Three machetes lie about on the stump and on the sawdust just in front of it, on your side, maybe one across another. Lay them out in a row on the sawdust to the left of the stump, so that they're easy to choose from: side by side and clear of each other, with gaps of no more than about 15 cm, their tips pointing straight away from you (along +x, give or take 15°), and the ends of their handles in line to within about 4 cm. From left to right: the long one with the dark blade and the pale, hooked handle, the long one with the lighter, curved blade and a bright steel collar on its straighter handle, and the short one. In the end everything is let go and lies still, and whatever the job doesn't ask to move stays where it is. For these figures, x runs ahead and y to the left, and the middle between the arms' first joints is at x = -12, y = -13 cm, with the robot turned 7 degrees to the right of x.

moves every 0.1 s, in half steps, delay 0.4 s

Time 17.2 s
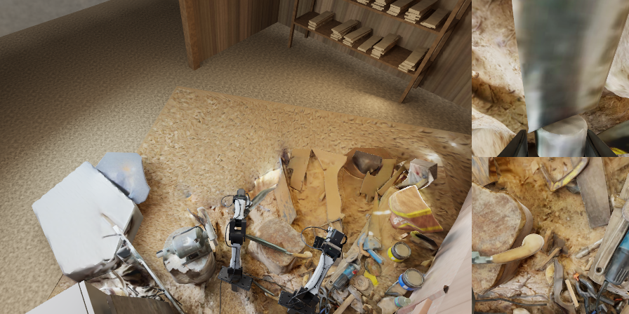C553 R627883390519588543592499461098 L511942460508600504583495444035

L450546538509476485490
L461546533505480486490
L462566530503482489490
L471578530503482489490
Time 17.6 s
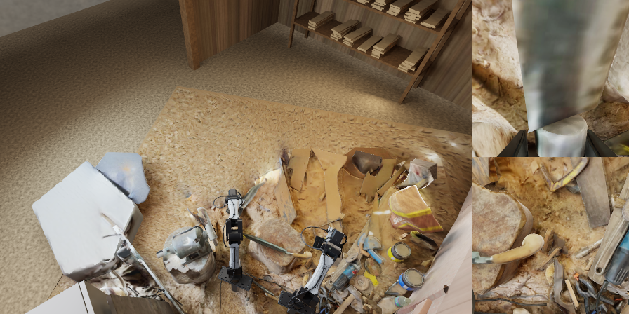C553 R627883390519588543592499461098 L500942464512599509590494457035

L469590533505482486490
L479574530505486488490
L481578532506488490490
L488584532508488492490
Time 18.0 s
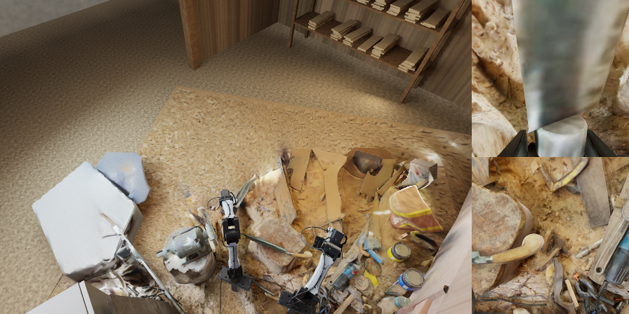C553 R627883390519588543592499461098 L493948466513598512594492466035

L490598534508488490490
L494584524506492490490
L494586524506492492490
L496588526509492494490
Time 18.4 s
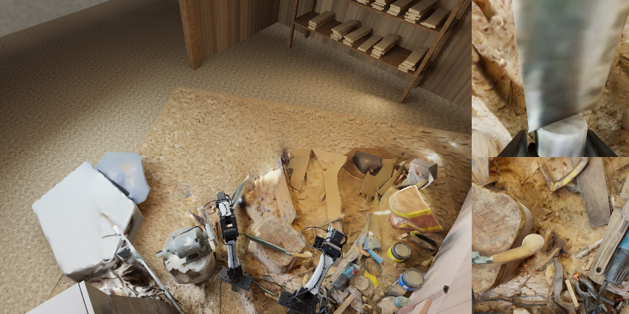C553 R627883390519588543592499461098 L488959468514598514596490475035

L497600530509492494490
L500586523506494492490
L499588521506494492490
L497590521509494494490
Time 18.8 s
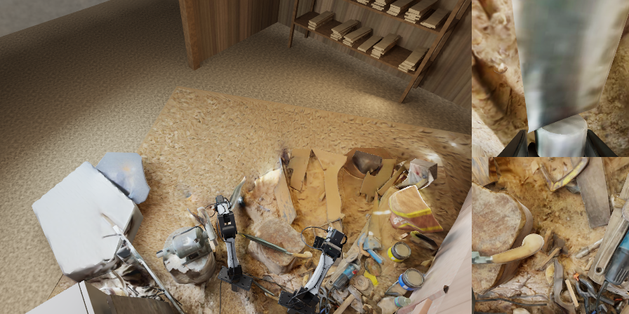C553 R627883390519588543592499461098 L486969469515598515597489479035

L496600526509492494490
L501606518507494494490
L503598514506496492490
L504582516507498494490
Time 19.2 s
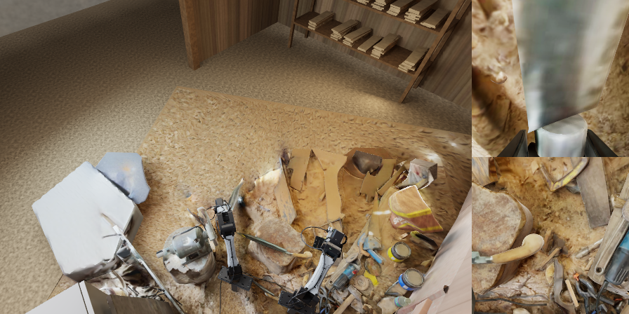C553 R627883390519588543592499461098 L485980471515598516598488482035

L504556517509498494490
L504548517509498496490
L504544517509500496490
L506548515507500494490
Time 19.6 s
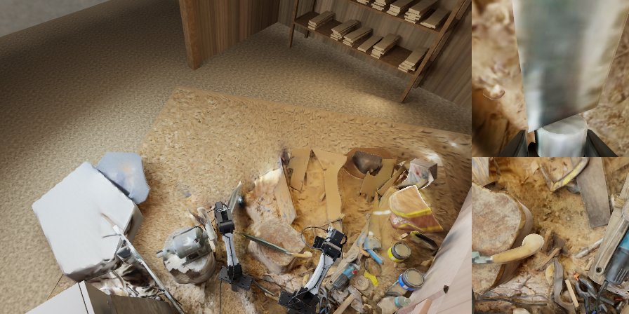C553 R627883390519588543592499461098 L484994471515598516598487485035

L506548509505500495490
L506544509502500493490
L505538513505500495490
L504536516507502494490
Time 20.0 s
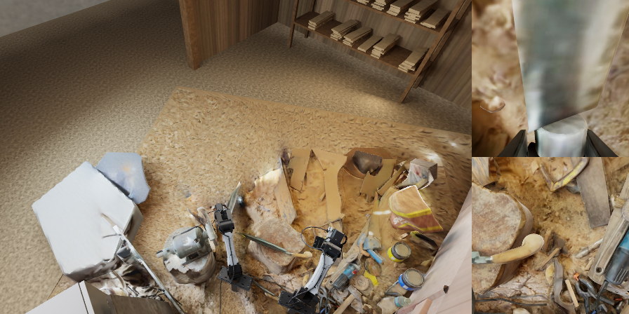C553 R627883390519588543592499461098 L484998472515597518598488486035

L504536517507502496490
L504534517507502496490
L505530513505502495490
L506526509
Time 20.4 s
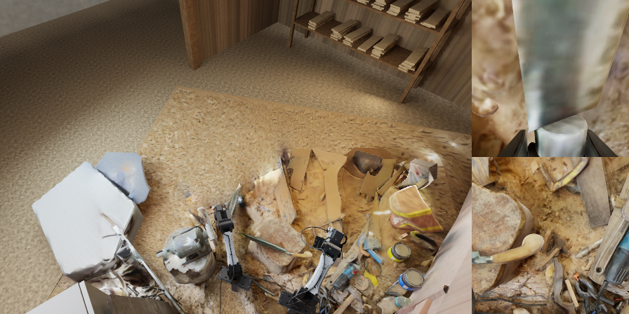C553 R627883390519588543592499461098 L484999471515597517598487486035

L508524506
L508524506
L508524506
L508524506
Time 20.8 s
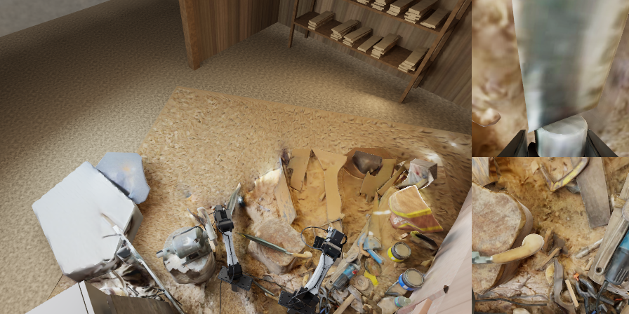C553 R627883390519588543592499461098 L483999472515597519598487486035

L508524506
L508524506
L507522502
L508520498
L509520494
L509518494
L509518494
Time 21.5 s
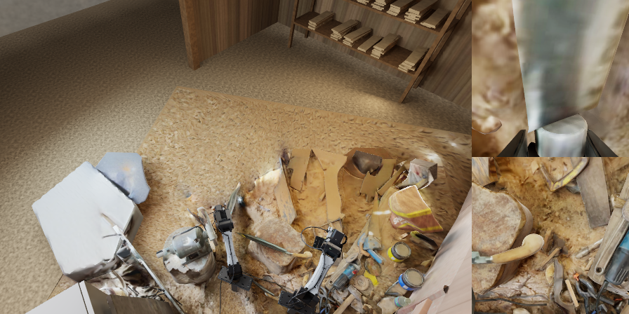C553 R627883390519588543592499461098 L483999473517597520598486486035

L509520494
L509520494
L509518494
L509518494
L509520494
L509518494500502500520
L509518494500502500520
L509520494500502498518
L507520486
L506520482494500501500
L506520482494500501500
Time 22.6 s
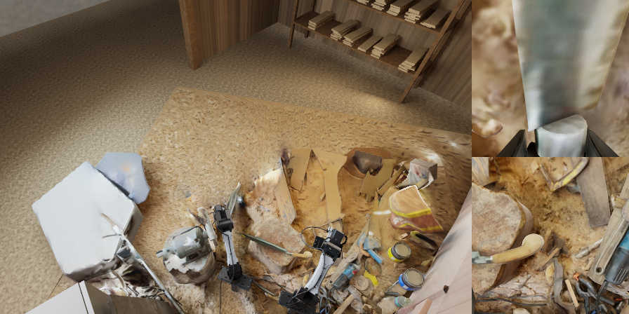C553 R627883390519588543592499461098 L483999474517596522598486486052

L500498477494500501500
L495478470492500502500
L496438462492500502500
L493396456492498502500
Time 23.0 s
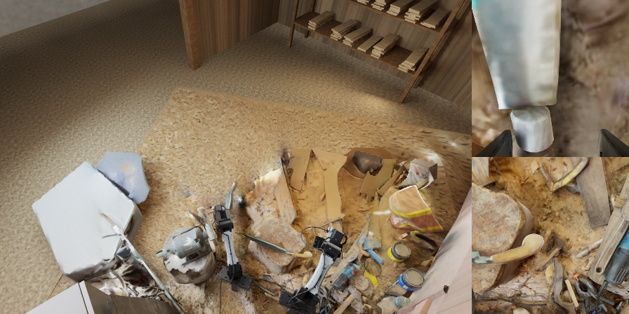C553 R627883390519588543592499461098 L484999475518596523598485485053

L505358464495496505500
L519346470495492505500
L537356460489490507500
L548370446483486506500
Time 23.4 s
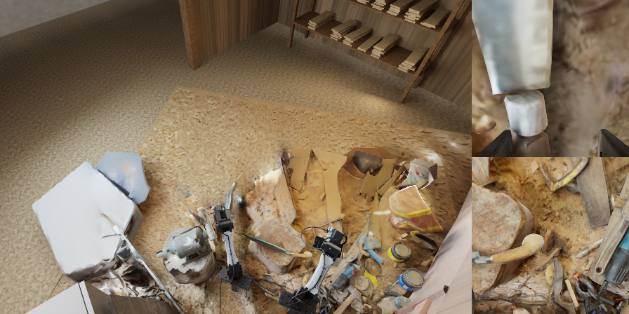C553 R627883390519588543592499461098 L484999471519596520598484486053

L559386431477484506500
L561390425475478506500
L569402416473472509500
L580412409471468509500
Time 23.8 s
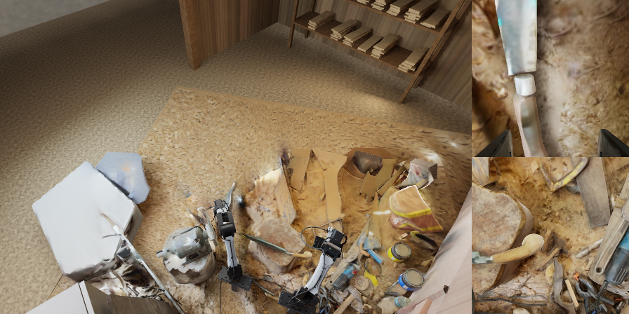C553 R627883390519588543592499461098 L488972472517595526598486489053

L576436410472468511500
L567458413472468511500
L553472418474468511500
L528484433478472512500
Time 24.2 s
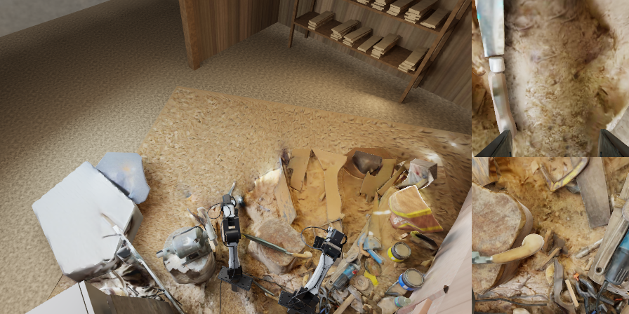C553 R627883390519588543592499461098 L503951466514597521599486498053

L529486437483472513500
L536484437483472513500
L549482434483472515500
L539486443487478514500
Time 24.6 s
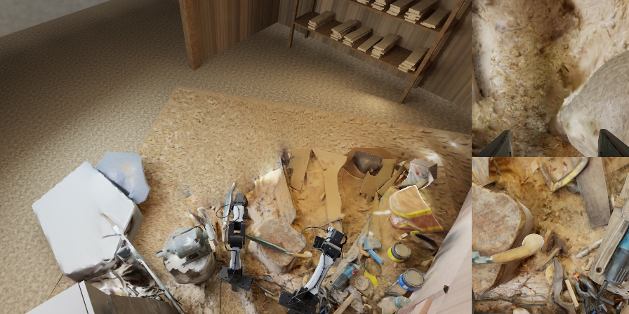C553 R627883390519588543592499461098 L516946458512598514599487509053

L536484446487476514500
L536482447489472513500
L546478445487470514500
L534476456493476512500
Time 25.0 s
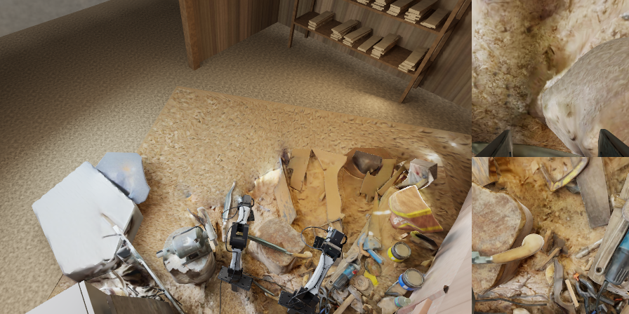C553 R627883390519588543592499461098 L526944453510599509598489517053

L537472458493476512500
L536474456491474515500
L547472451489472515500
L535480458491478515500
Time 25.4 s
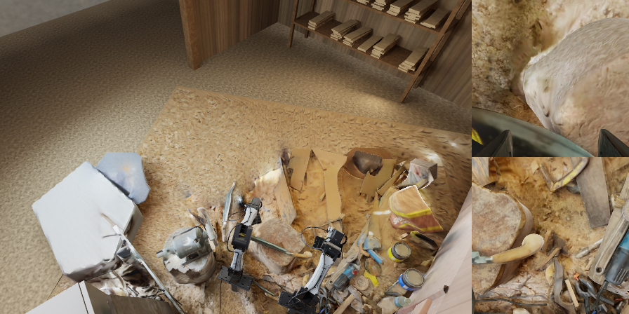C553 R627883390519588543592499461098 L536943446508600504596491526053

L531490453489476515500
L530496449486472518500
L543496444484470517500
L532500455486478516500
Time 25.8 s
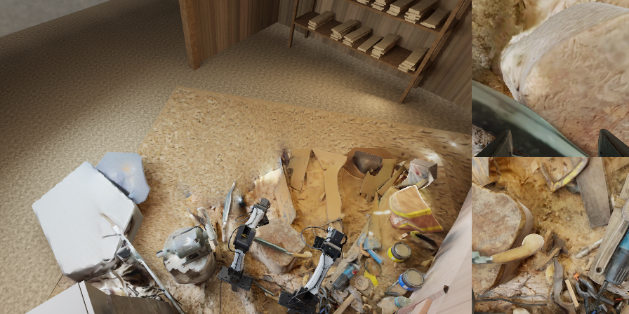C553 R627883390519588543592499461098 L547938442508600502594492534053

L531502451486476516500
L532502446484474517500
L545498443483472515500
L532500448485478514500
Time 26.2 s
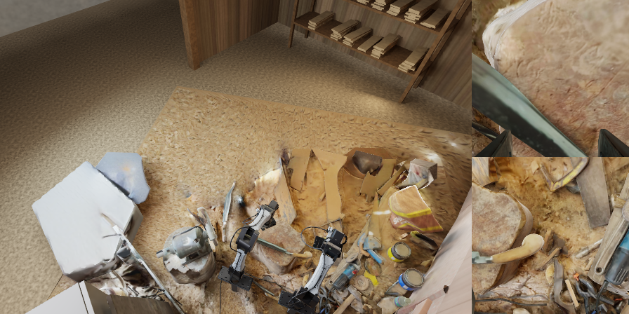C553 R627883390519588543592499461098 L557936435506600498590495544053

L532504446483476515500
L531504445481474515500
L543504442481470515500
L528506449486476516500
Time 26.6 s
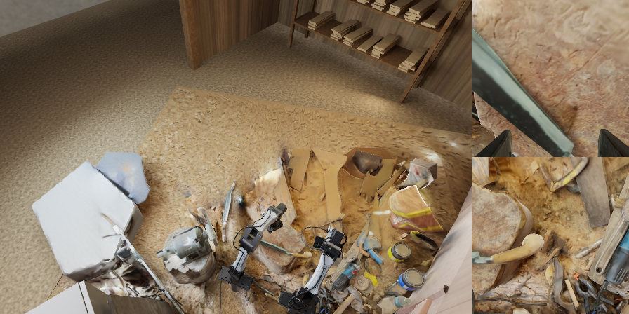C553 R627883390519588543592499461098 L568935429507600493585498552053

L529508443483476515500
L531508443483474515500
L542508440481470515500
L527510452485476514500
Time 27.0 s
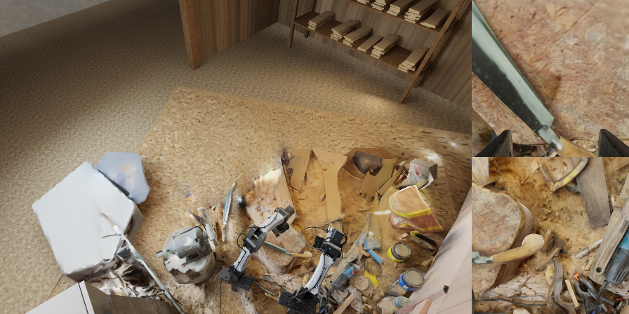C553 R627883390519588543592499461098 L577934423508599488579501561053

L529512445483476515500
L529514443483474515500
L536514447485474514500
L522514455487478514500
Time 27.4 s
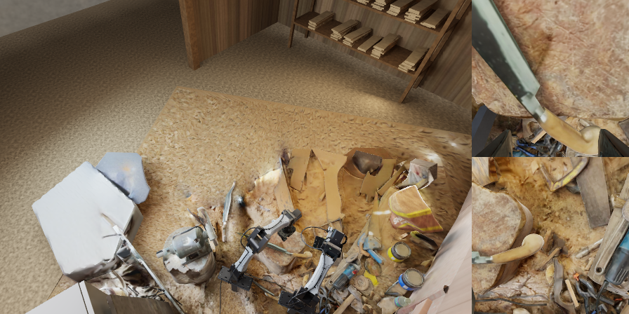C553 R627883390519588543592499461098 L587934416510598483573505568053

L512524460489482515500
L502532467491484515500
L502538475493488514500
L498540478493490514500
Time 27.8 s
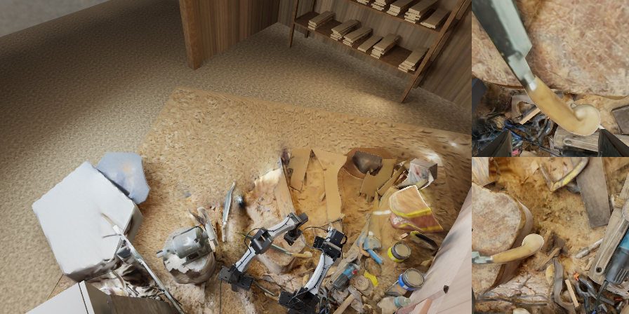C553 R627883390519588543592499461098 L595934411512597479567508574053

L493538479495492514500
L487538481495494514500
L481540482496496516500
L480540485498498515500
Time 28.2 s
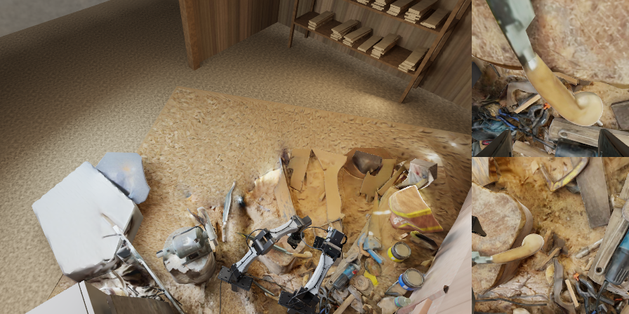C553 R627883390519588543592499461098 L598936408514596476562510578053

L480542485498498515500
L477544483498500515500
L478538487498500515500
L477532489498500515500
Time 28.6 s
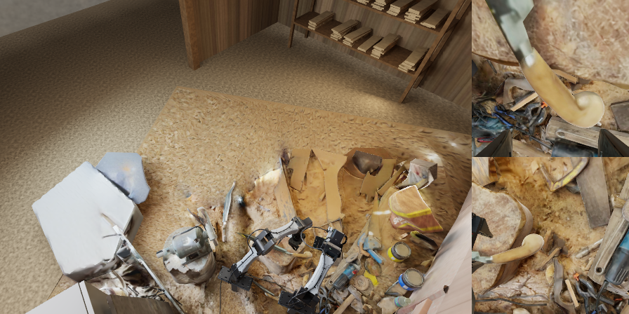C553 R627883390519588543592499461098 L599938407515596476560511579053

L477528489498500515500
L474526488498500515500
L474526488498500517500
L474526488498500517500
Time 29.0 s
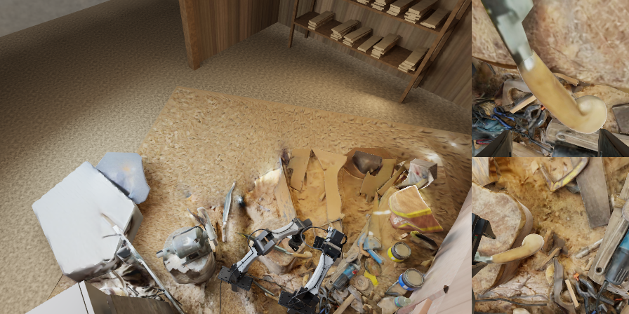C553 R627883390519588543592499461098 L600940406515596476561511579053

L474526488498500517500
L474526488498500517500
L472526488498498517500
L473524490498498515500
L476516494499500513500
L481510497501500510500
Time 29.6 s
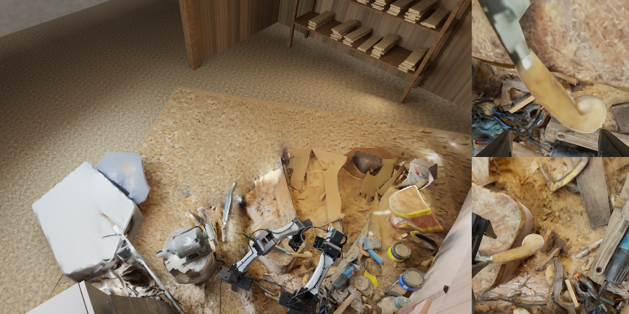C553 R627883390519588543592499461098 L600940406515596476561511579053

L483510498501500510500
L483510498501500510500
L483508498500500508500
L483506498500500508500
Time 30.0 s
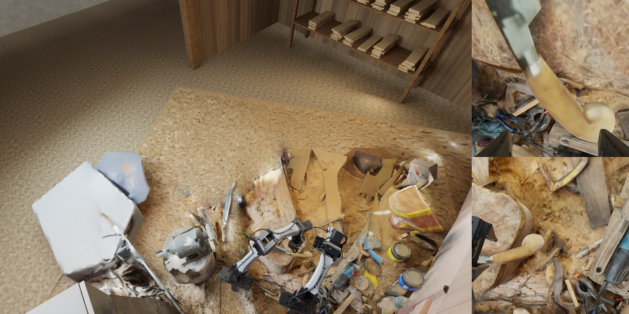C553 R627883390519588543592499461098 L599942405512596474560513579053

L483506498500500508500
L483506498500500508500
L483506498500500508500
L483506498500500508500
L485506498500500508500
L489506499
L492504500
L496504499
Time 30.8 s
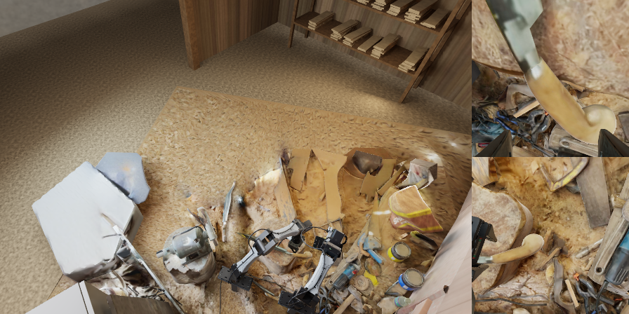C553 R627883390519588543592499461098 L598943404511596474560514579053

hold
hold
hold
L501516496500500500509
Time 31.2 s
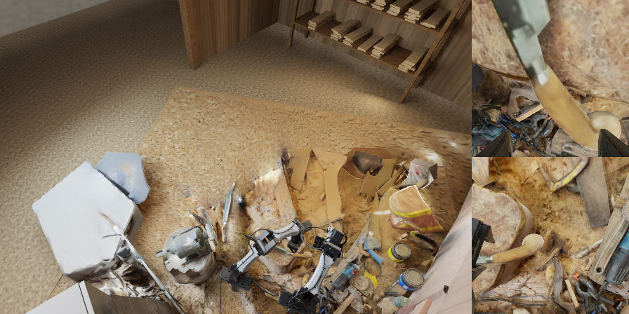C553 R627883390519588543592499461098 L597943404509596474560516579053

L503532489500500500509
L510548483500500500505
L519550485
L524546490503498495500
L522530498504498493500
L521522501504498493500
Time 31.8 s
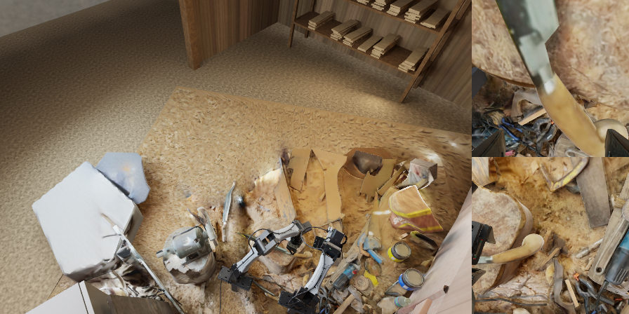C553 R627883390519588543592499461098 L596947402506596473559518578062

L519520501504498493500
L516522500503498495500
L514522498
L513516501
